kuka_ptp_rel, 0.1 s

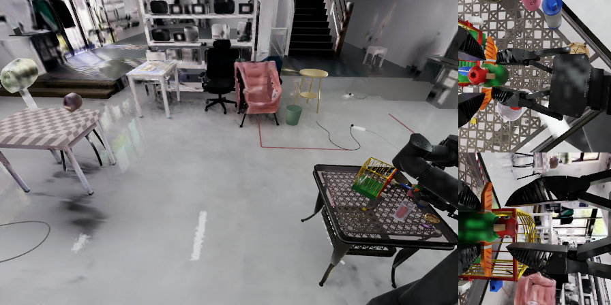R joints 29 -35 33 -135 -7 2 -22, 338 -49 182, 92 39 -5, 39 -92 -1, 35. L joints -105 17 -97 -120 8 39 -83, 337 -48 243, 6 4 -100, -48 88 0, 41. Camera -163 1197 1055, 77 -23 -59, -29 -96 0

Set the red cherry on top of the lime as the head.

R: GRIP(0.0)
L: PTP_REL {A1 -0.45, A2 0.15, A3 0.58, A4 -0.08, A5 0.35, A6 0.22, A7 -0.41}
L: GRIP(40.9)
